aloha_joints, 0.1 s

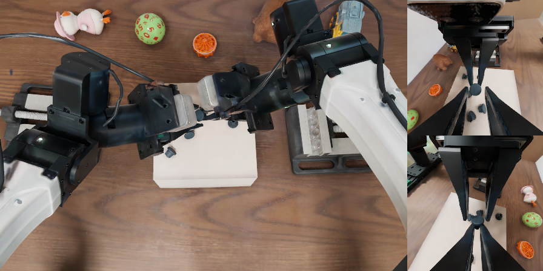R joints 18 111 87 -54 -53 -85, 339 -2 176, -11 80 -59, 96 25 15, 10. L joints -18 87 51 -6 47 42, 329 23 185, 28 -84 -46, -96 -24 -15, 27. Camera 151 -2 712, 27 1 -96, 3 -100 -1
[-0.313, 1.518, 0.893, -0.107, 0.816, 0.738, 0.30, 0.306, 1.930, 1.512, -0.938, -0.926, -1.488, 0.11]

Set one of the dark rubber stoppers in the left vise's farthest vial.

[-0.314, 1.516, 0.892, -0.105, 0.805, 0.738, 0.31, 0.306, 1.930, 1.512, -0.938, -0.924, -1.488, 0.06]
